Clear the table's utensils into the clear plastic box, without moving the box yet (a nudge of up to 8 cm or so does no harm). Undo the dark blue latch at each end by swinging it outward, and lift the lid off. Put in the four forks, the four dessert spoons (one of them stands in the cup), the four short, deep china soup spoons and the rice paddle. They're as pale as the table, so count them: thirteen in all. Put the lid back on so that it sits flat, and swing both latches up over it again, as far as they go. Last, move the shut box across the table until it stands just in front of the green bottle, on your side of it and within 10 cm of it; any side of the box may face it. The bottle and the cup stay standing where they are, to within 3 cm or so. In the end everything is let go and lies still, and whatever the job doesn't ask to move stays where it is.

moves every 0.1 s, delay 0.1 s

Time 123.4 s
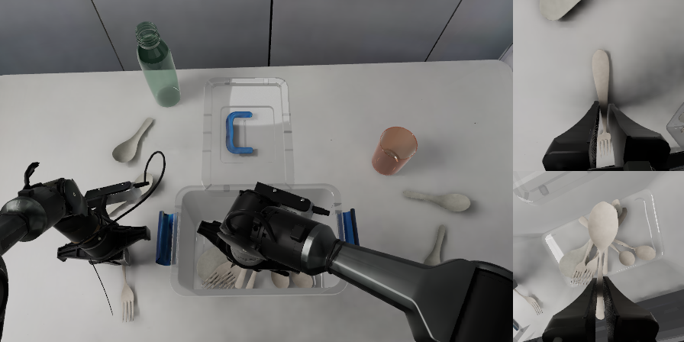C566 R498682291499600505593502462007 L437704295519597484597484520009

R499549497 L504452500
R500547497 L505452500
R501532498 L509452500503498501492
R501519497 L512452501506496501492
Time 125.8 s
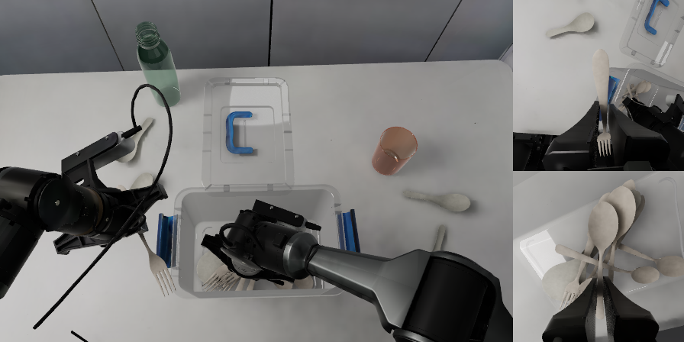C566 R497699291499600504592502462007 L454658298521596516587474542009

L500493500
L500493500
L500494500
L500496500
hold
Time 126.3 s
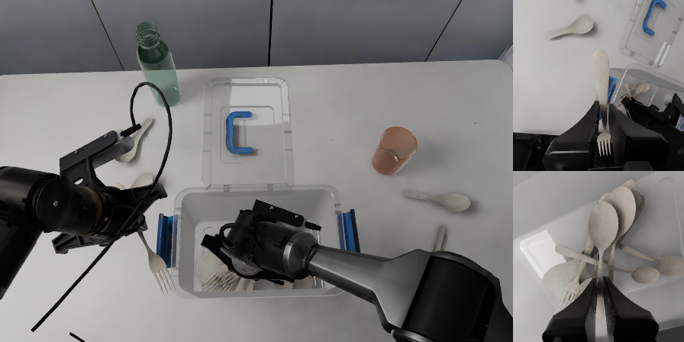C566 R497699291499600504592502462007 L454657298521596517587474541009

hold
hold
hold
R500500500500500500516
R500500500500500500516
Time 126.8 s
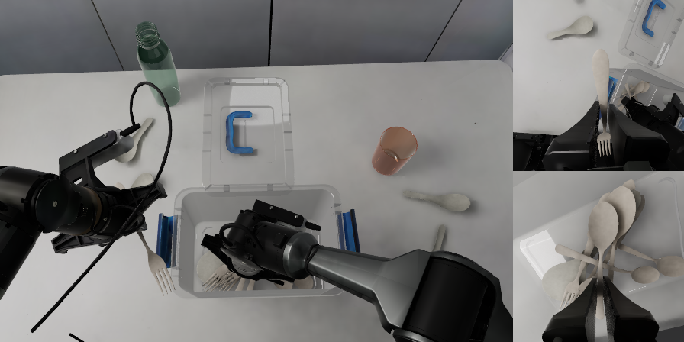C566 R498699291499600504592502462008 L454657298521596517587474541009

R500500500500500500512
hold
hold
hold
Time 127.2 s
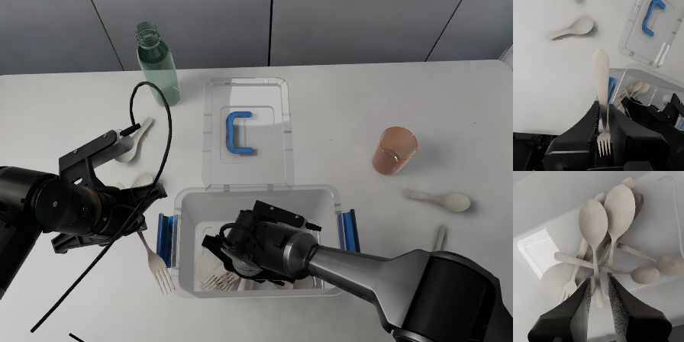C566 R498699290499600503592502462021 L454657298521596517587474541009

R500484501
R500469500
R499456501
R497460502
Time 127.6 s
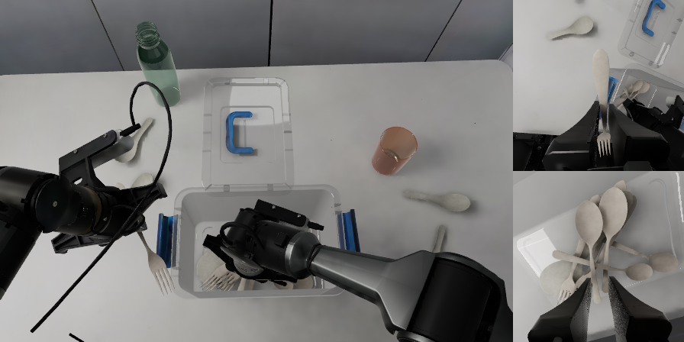C566 R499695290501600502592500461021 L454657298521596517587474541009

R503460503502500502520
R509460504502500502520
R513454505502499502510
R510462506502499503500
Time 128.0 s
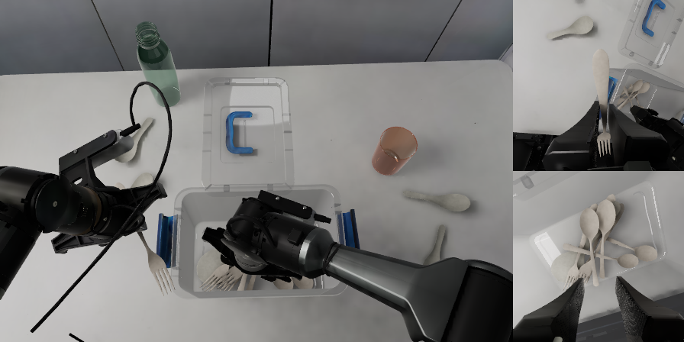C566 R500684290501600503592500461041 L454657298521596517587474541009

R518468508503500503500
R526471509504500504500
R534471510504500504500
R528478508504500503500
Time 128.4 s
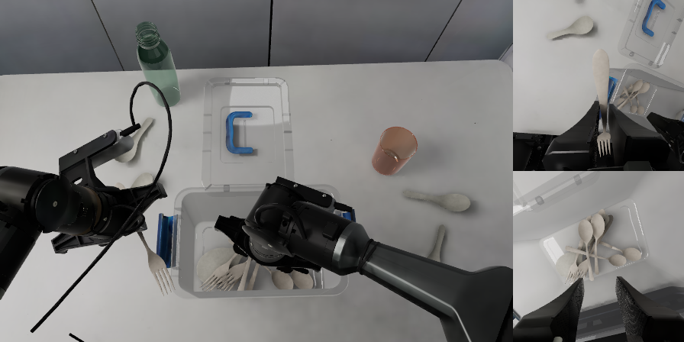C566 R506674291498600505592504461041 L454657298521596517587474541009

R529480508504499503500 L514500501501498501493
R532480508504499503500 L528500502501495502493
R538479510505499503500 L539500504501493502493
R540480510506499503500 L541502507501491502493
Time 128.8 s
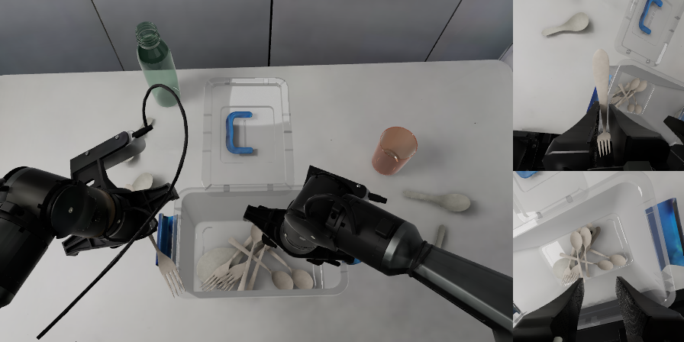C566 R517668294495600508592508461041 L460656297519596518587475542009

R541483509505500501500 L542503507502490503493
R542486509505500501500 L542503507502489503493
R543490509505500499500 L543503507502488503493
R544494508504499498500 L543503507502488503493
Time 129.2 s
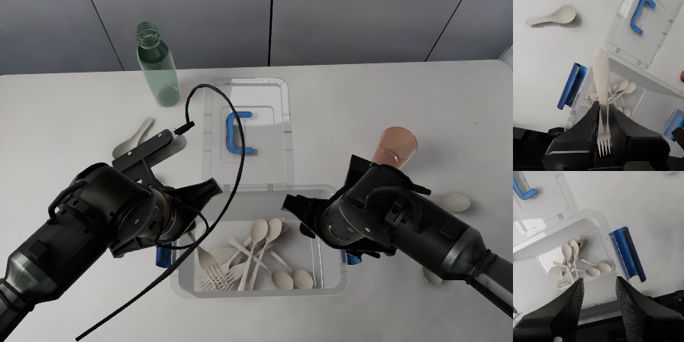C566 R530663296493599512591511461041 L474656298514597521583477550009

R545499507503499497500 L543504505502489502493
R545502506501499496500 L541505503502490501493
R544507505499499495500 L539511503502489501493
R543510505498499495500 L539515503502488502493
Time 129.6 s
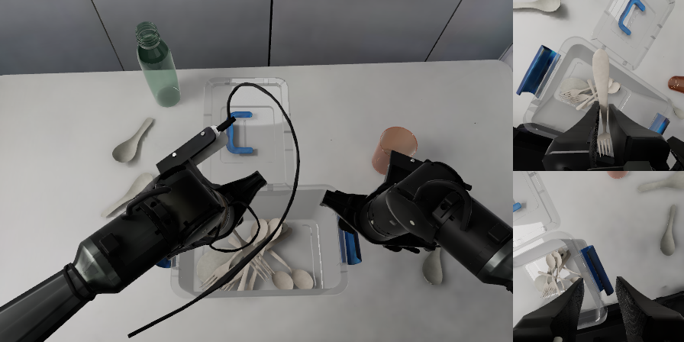C566 R544664298496599513591509460041 L489656300510596526577476558009

R541514503496499495500 L534525503500490504493
R540517502495500495500 L529532503498492506493
R539519502497499496500 L520540502497495506493
R538521503 L513544502498497505493
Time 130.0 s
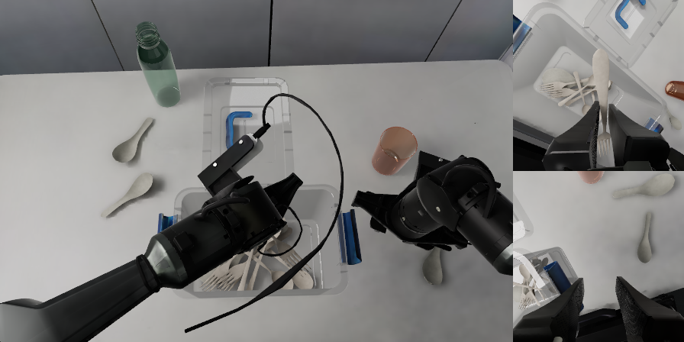C566 R558669298502600506591501459041 L500663300505596526572478566009

R537522504502499498500 L507546501499498503493
R536521506504499499500 L504548502
R536520506504499499500 L501550501
R536518507505499499500 L500549501
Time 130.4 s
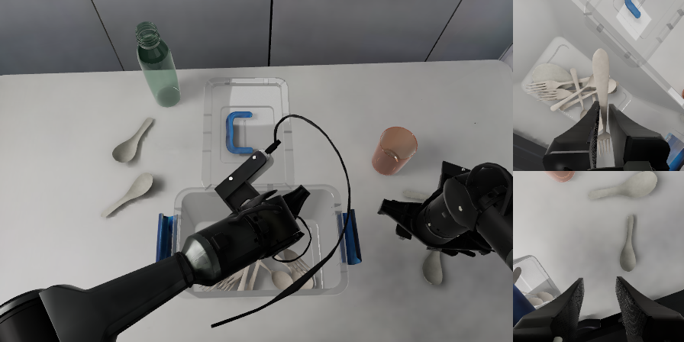C566 R570677297504600503591498459041 L503677300501597525571481568009

R525511507504499499500 L500535501
R522510507504498499500 L500531501
R520510506503499499500 L500529500
R521511505 L499530500
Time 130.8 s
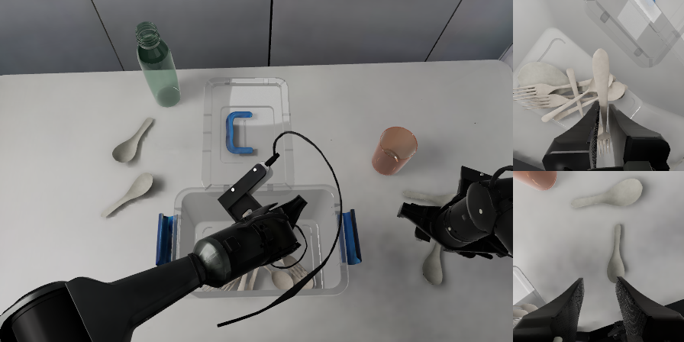C566 R578682297504600505591499459041 L503687301501597525571481568009

R518510504 L498528499
R515508505 L498519499
R512507505 L498512499
R511506505 L498508499
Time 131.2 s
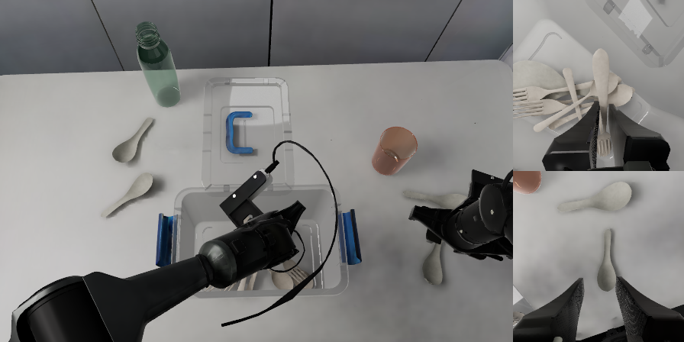C566 R583685297504600506591498459041 L503693301501597526571481568009

R509505504 L497507499
R509505504 L497507499
R509505504 L498506499
R508505504 L498504499
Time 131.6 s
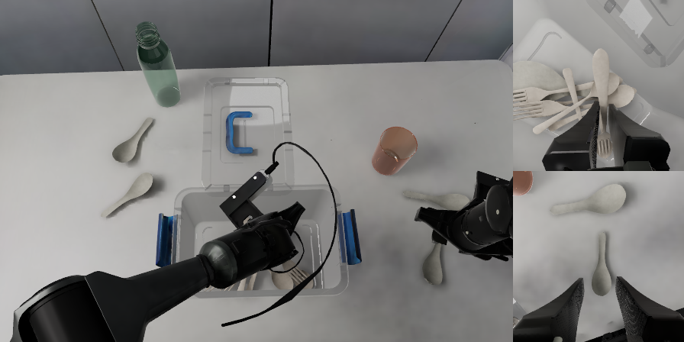C566 R586687297505600506591498459041 L503694301501597526571481568009

R505503504 L499502499
R503501504
R502500504
R502500504
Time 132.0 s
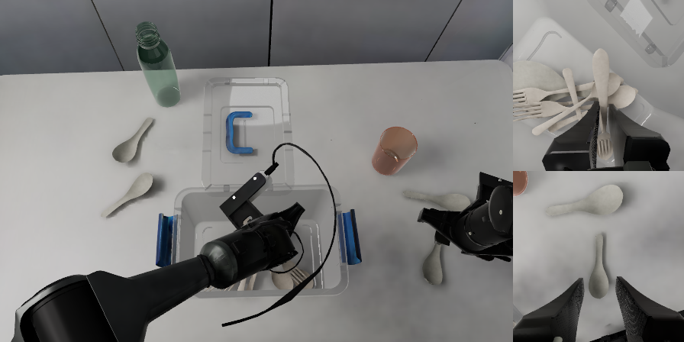C566 R588688297505600506591498459041 L503695301501597526571481568009

R502500504
R502500504
R501500504
R500500502
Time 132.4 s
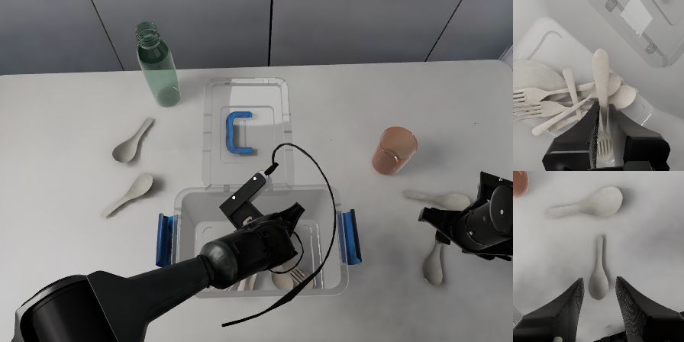C566 R588688298505600507591498459041 L503695301501597526571481568009

hold
hold
hold
hold
R500514501 L500500500499500500516
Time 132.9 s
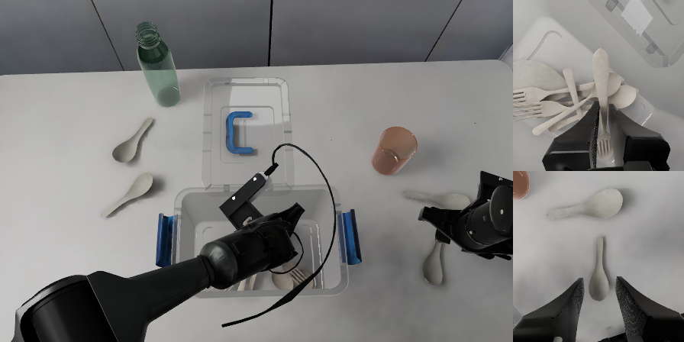C566 R588688298505600507591499459041 L503695301501597526571481568009

R501529502 L500500500500501500516
R501540502 L500500501500501500512
R501543503
R501538503 L501484501
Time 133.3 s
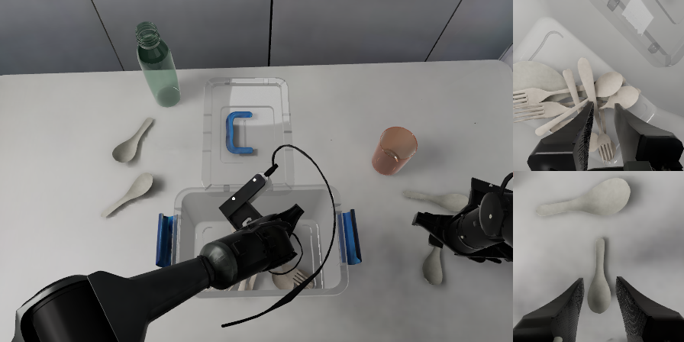C566 R588697298504600506592499460041 L502695300500597525572482568023

R501534502 L501469501
R501520501 L498457503
R502510501 L495450504500501499500
R501502501 L492449504
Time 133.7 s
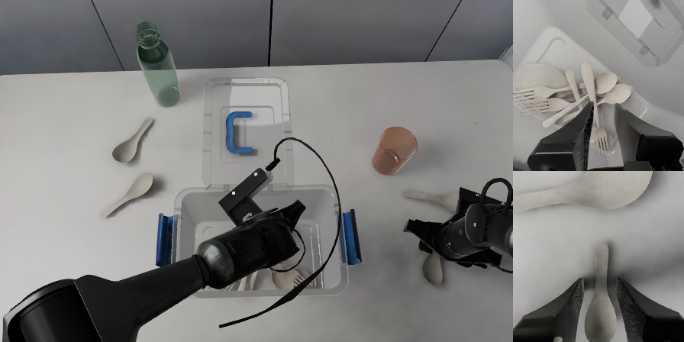C566 R588707299504600507591499459041 L502688300500597525573483566023

R501502500 L492460504
R501502500 L485464505499507499519
R501502500 L479465507499513499519
R501502500 L477466508499515499509
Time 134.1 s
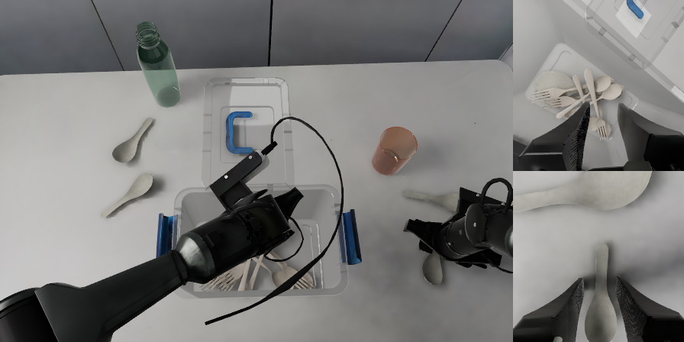C566 R588707299504600507591499459041 L499676302501597525576483563037

R501502500501499499460 L471472509499518500500
R501502500501499499460 L465478510498520501500
R501502499500500499473 L461482511498523502500
R500502499499500500482 L459484511498523502500
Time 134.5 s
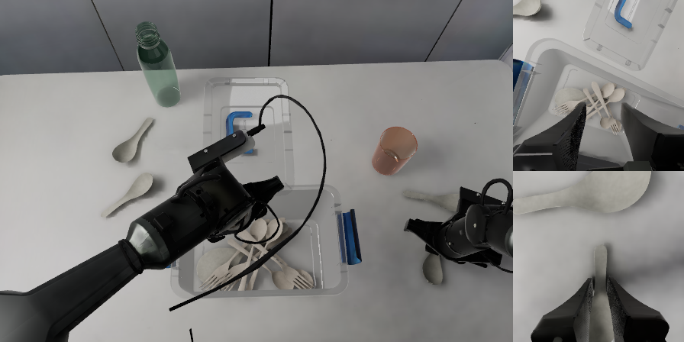C566 R588707299504600508591499459018 L490668305505597522588485546042

R496488499500499499482 L459485510498524502500
R492474499500497499482 L459486511499524502500
R486462499501496498490 L460488511499525502500
R481456501501496498490 L460491511499525502500
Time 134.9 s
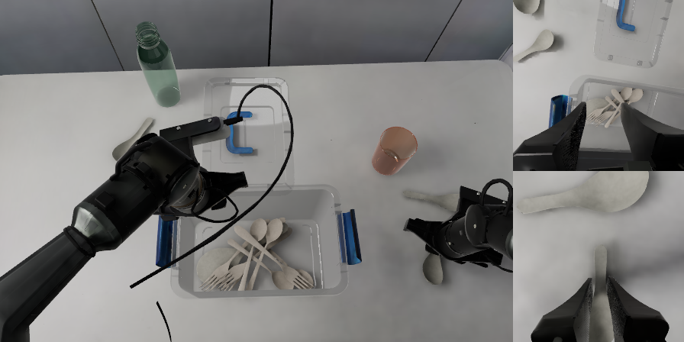C566 R587704299505600509592499460018 L475664309507598518597489521042

R475458503502495497490 L461495511499526502500
R471462503503494497490 L462499511499526501500
R469464502503493496490 L464503511499526501500
R468465503504493496490 L465507511499525502500
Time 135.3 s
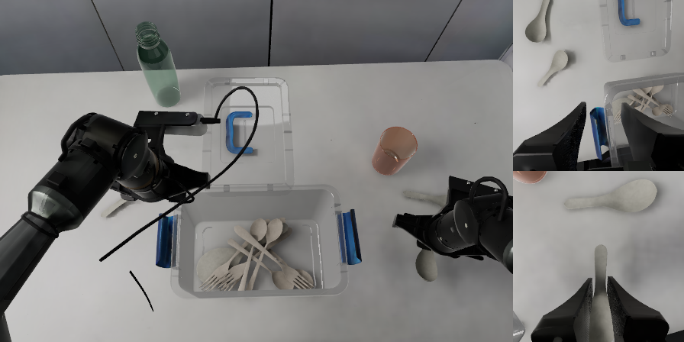C566 R578692299507599510594497467018 L462663314509599514599492493042

R468464503504494497490 L467512511500525502500
R468463503504494497490 L468518511499525502500
R468463502504494497490 L470523513500525502500
R469464502504494497490 L471526515501524502500
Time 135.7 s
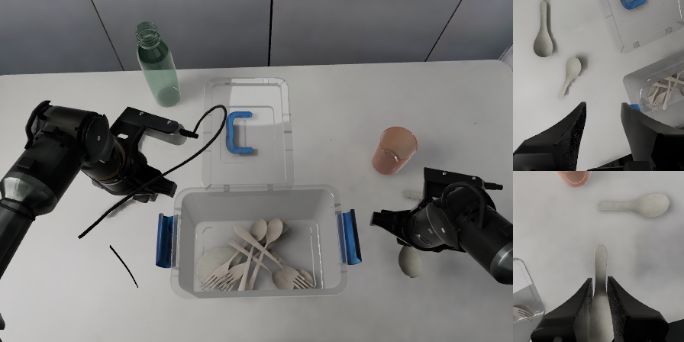C566 R567683300510598514597494475018 L451668317509599509594495465042

R469464502504494497490 L473529516502524502500
R469463502504494497490 L474530516502523502500
R469463501505494497490 L474531516503523501500
R469464501505494497490 L474531516503523501500
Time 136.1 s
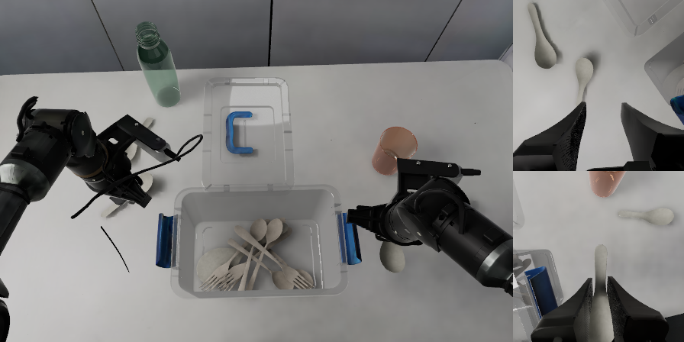C566 R556673301511598519598492483018 L441678320508599506580497441042

R470466500506494499490 L477526515503520501500
R474469501506494500490 L482520513503515501500
R479474500506495501490 L487514510502511500500
R483478501506495501490 L493508507502506499500
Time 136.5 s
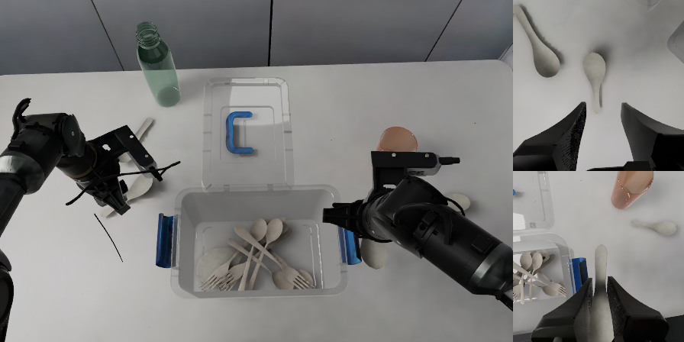C566 R546664302510596526599492491018 L434686324508600505565499424042

R486480501505496502490 L497503505
R489481501505497502490 L499500504
R491483500504498502490 L500499503
R493484500504498502490 L500499503
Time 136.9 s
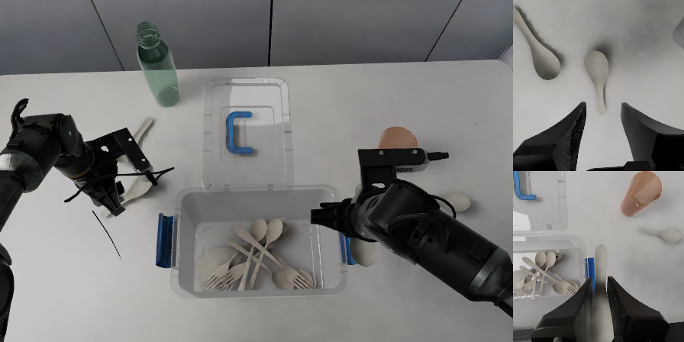C566 R541661302507595531600494495018 L433688324508600505561499421042

R494484500504498502490 L500500503
R494483500504498502490 L500500503
R494483500504499502490
R495484500504499502490
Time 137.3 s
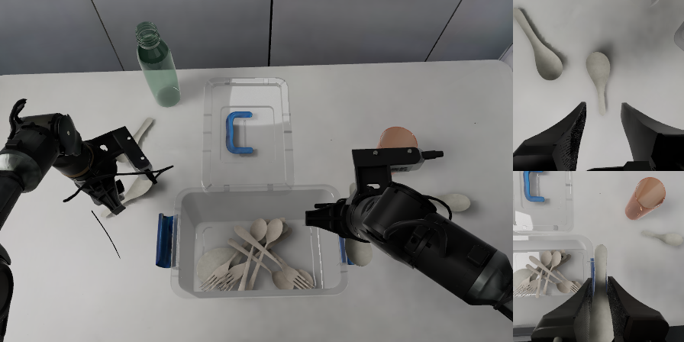C566 R539659302505594533600495498018 L433688325509599506562499421042

R498486500503500501490
R500487500
R501488500
R501489500
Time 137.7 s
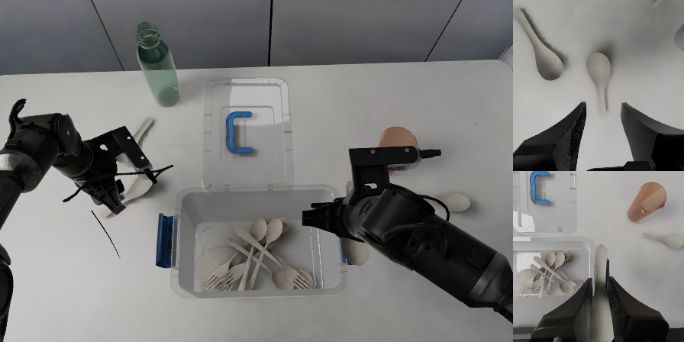C566 R538658302504594534600496499018 L433688325509599506562499422042

R501490500
R501490500
R501492500
R501494499
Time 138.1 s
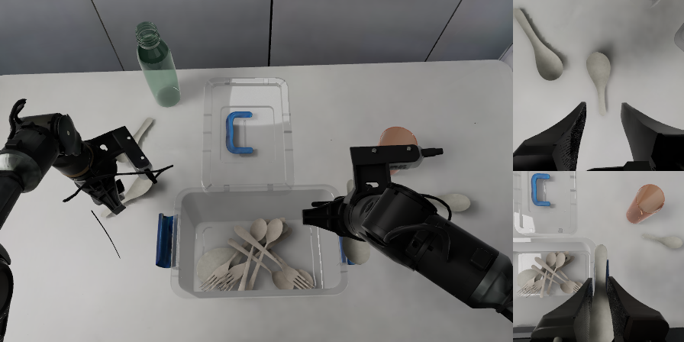C566 R538657302504594535600496498018 L433688325509599506562499422042

R500497500
hold
hold
hold
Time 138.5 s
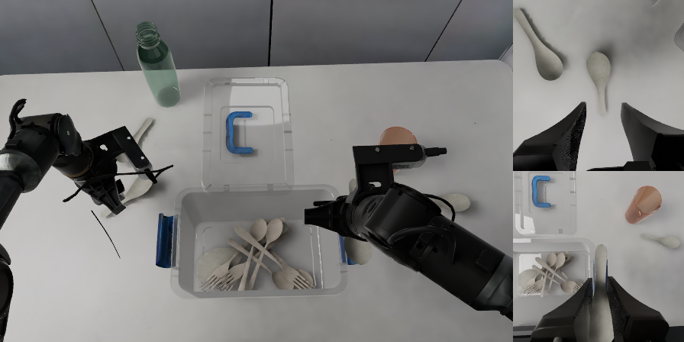C566 R538655302504593535600496498018 L433688325509599506562499422042

hold
R486504499 L499514500
R472507498500499500490 L499529499
R463513498 L499540499
R460519498500499499490 L499543500
R461524499 L500538501
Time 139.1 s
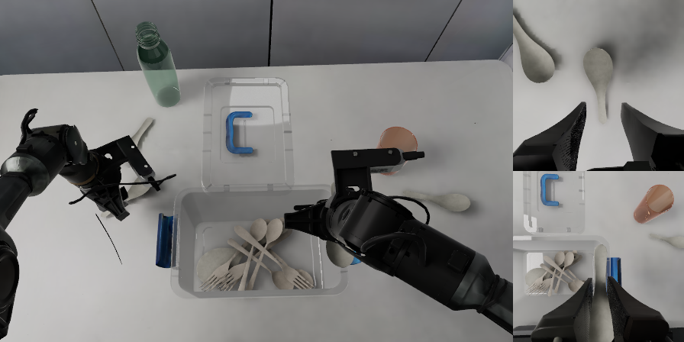C566 R530657301504593536600496499018 L433697324509599506562499422042

R462527500 L500533502
R466530500501499500490 L501520501
R469533501 L501509501
R473537501501498500490 L501503501
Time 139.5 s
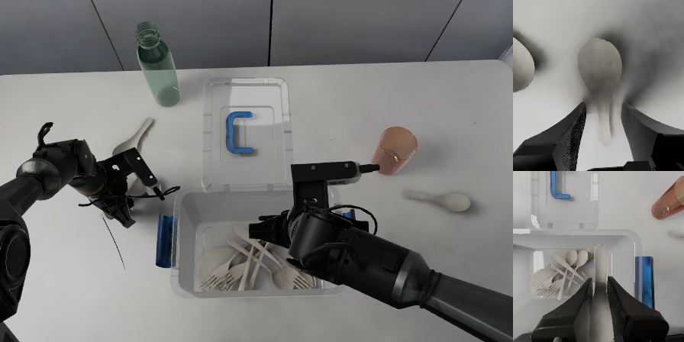C566 R519665301505593536600495500018 L432707325509599506563499422042

R476541501 L501502499
R480544500 L501502499499500501460
R483546499 L501503499499500501460
R485547499500499499490 L501502499500500500473
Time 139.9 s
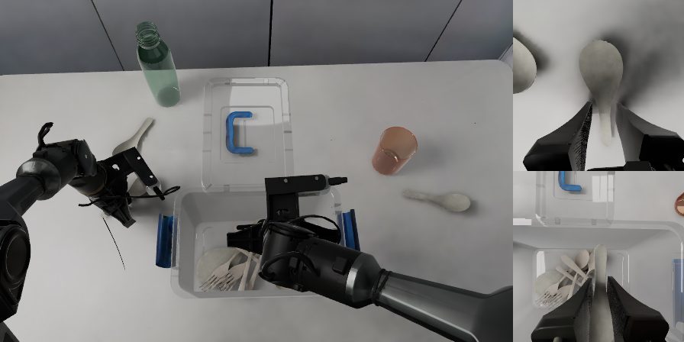C566 R511677301504593538600495501018 L433707325509599507563500422023

R485547499 L500502498499500500483
R490548499500499498490 L501488498499500501483
R494548498 L503473497499500500483
R499538498 L506461495500499500490
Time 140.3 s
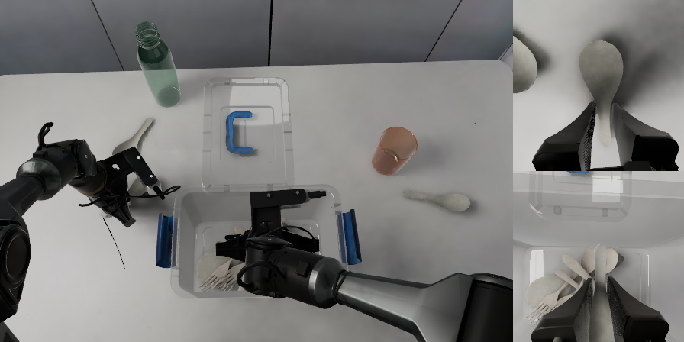C566 R506691301505592538600495501018 L433706325509599506563499422018

R502527498 L509450496501497500490
R503516498 L514449494502492500490
R504511498 L518451490502488499490
R505511497 L521453487502486499490
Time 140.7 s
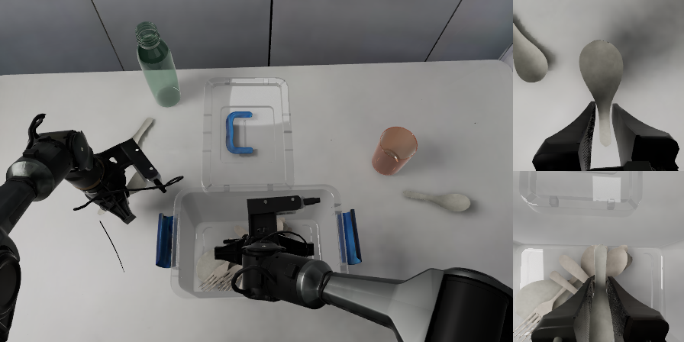C566 R505697302504592539600495502018 L436694322508599506567499426018

R505511496 L517462490502488499490
R505511496 L518464488502488500490
R505511496 L519462487502487500490
R505510496 L522458484503485499490
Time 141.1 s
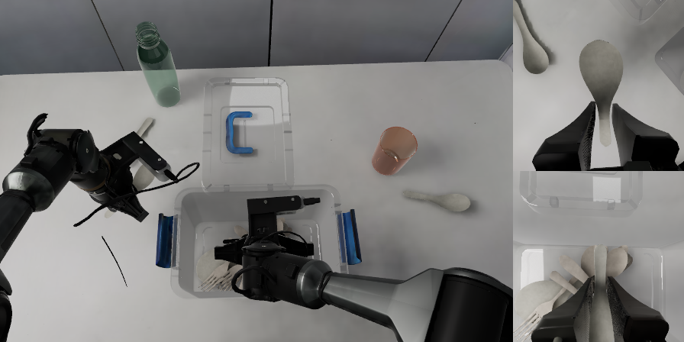C566 R505697302504592540600495502018 L442684318508599508577499436018

R505510497 L518465488502488499490
R505509497 L517466489503489499490
R505505498 L516466489503489499490
R504504498 L516466489503489499490
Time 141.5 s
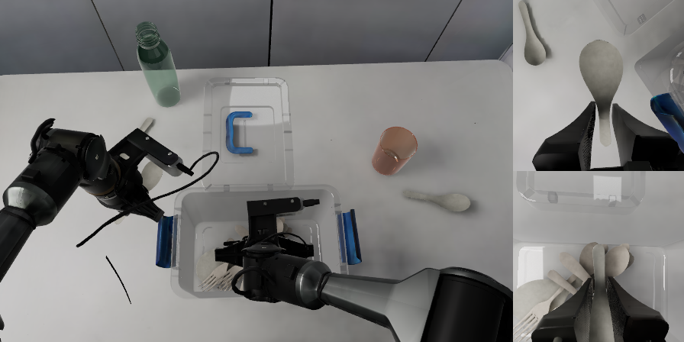C566 R505698301504592539600495502018 L448675314507599510585499447018

R504504498 L514469491503490499490
R504503499 L511473493503492500490
R504503499 L508477494503494500490
R503503499 L506479496503495500490
